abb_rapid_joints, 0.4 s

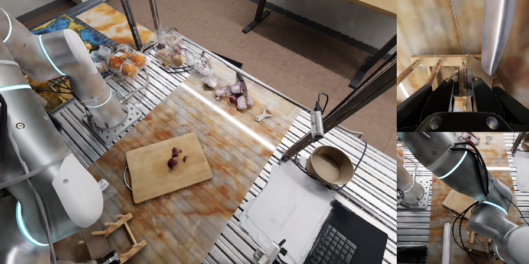R joints -24 -31 0 103 0 44 -12, 524 -345 85, 0 0 -100, -21 -98 0, 10. Camera 658 -83 790, -31 34 -89, 75 67 0
MoveAbsJ [-24.0,-31.2,0.2,103.3,0.1,44.3,-12.2], vmax, fine, tool0;
g_MoveTo 10.2;

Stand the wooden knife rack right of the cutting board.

MoveAbsJ [-24.0,-31.7,0.2,103.5,0.1,44.9,-12.2], vmax, fine, tool0;
g_MoveTo 0.0;
